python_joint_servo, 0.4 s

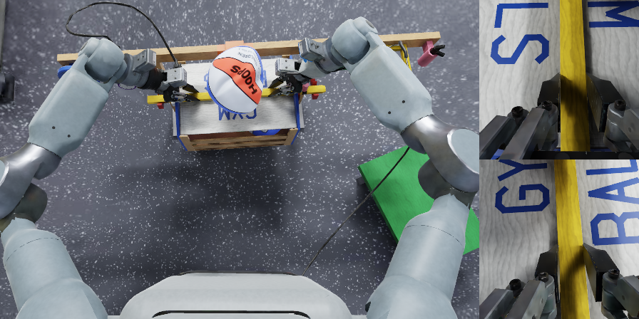R joints 7 57 -49 56 24 -8 -70, 585 -97 312, -4 58 -82, 100 6 0, 22. L joints 5 -49 35 -64 -21 12 68, 571 126 312, 4 -64 -77, -100 -6 -1, 22. Camera 155 -8 1213, 24 1 -97, 0 -100 -1
right.servo_j([0.116, 0.998, -0.856, 0.978, 0.420, -0.145, -1.224])
right.gripper.move(0.022)
left.servo_j([0.088, -0.848, 0.603, -1.122, -0.365, 0.203, 1.192])
left.gripper.move(0.022)

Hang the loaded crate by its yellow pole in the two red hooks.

right.servo_j([0.116, 1.002, -0.859, 0.973, 0.417, -0.147, -1.225])
right.gripper.move(0.045)
left.servo_j([0.091, -0.849, 0.602, -1.115, -0.368, 0.201, 1.192])
left.gripper.move(0.045)
